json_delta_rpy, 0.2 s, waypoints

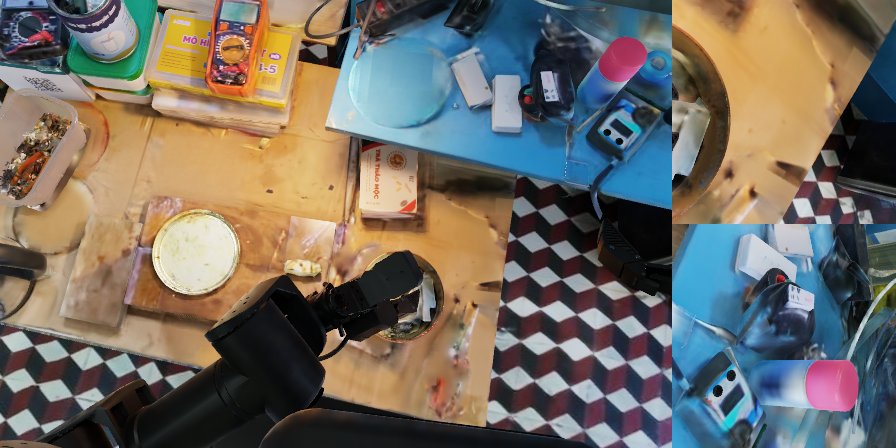R 371 -326 287, 77 26 -59, 31 -95 -3, 108. L 263 -63 101, 31 -48 -82, -85 -53 -1, 18. Camera 157 38 931, 23 3 -97, 11 -99 0

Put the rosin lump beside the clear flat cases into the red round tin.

{"left": {"position": {"x": -3.7, "y": 0.8, "z": -32.8}, "rotation": {"roll": 0.2, "pitch": 0.5, "yaw": 0.1}, "grip": 0.00}}
